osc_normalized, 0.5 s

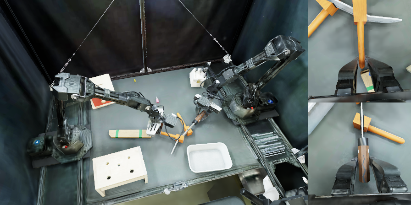R -9 -213 31, -31 44 -84, 83 55 -2, 24. L -47 22 34, -16 -26 -95, -85 53 0, 14. Camera -510 150 905, 60 -13 -79, -22 -97 -1

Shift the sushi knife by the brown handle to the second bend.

[-0.001, 0.000, 0.102, 0.000, 0.000, 0.000, 0.75, 0.007, 0.005, 0.217, -0.029, 0.041, -0.001, 1.00]
